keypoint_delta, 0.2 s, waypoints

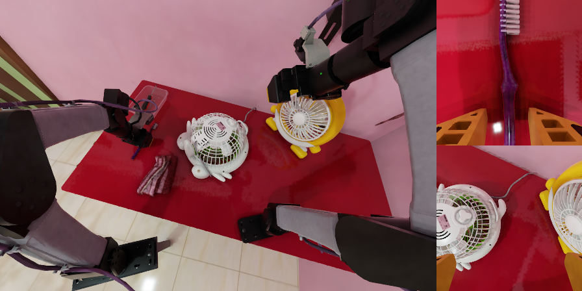R 212 259 305, -11 88 47, 98 1 21, 93. L -245 553 321, 10 95 29, 95 0 -31, 31. Camera 568, 9 87 49, 99 -10 0

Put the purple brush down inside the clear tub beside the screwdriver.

R500500500 L500500500495500502505500499
